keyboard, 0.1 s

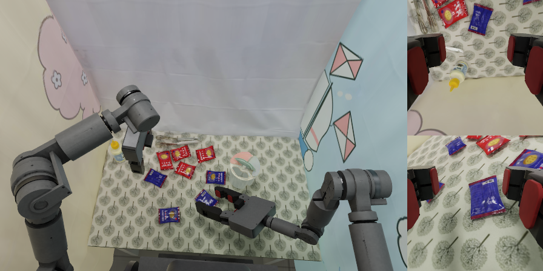R 29 1184 341, -73 53 44, 66 38 64, 106. L -240 994 464, -12 99 8, -19 6 -98, 106. Camera 1261, 0 87 49, 100 0 0

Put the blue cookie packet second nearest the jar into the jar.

R> d2 f6 s4 i1
